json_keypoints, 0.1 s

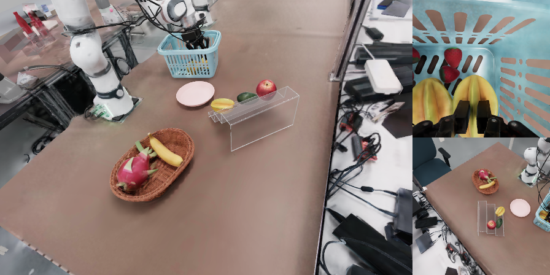R 299 431 88, 21 4 -98, 96 20 21, 9. Camera 880 -591 706, -38 57 -73, 90 41 -15
{"arm": {"points": [273.8, 426.0, 205.4, 284.6, 427.8, 85.0, 312.6, 433.8, 91.2]}}

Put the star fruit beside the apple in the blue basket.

{"arm": {"points": [275.6, 425.7, 197.5, 290.9, 428.6, 78.1, 310.1, 432.7, 82.3]}}
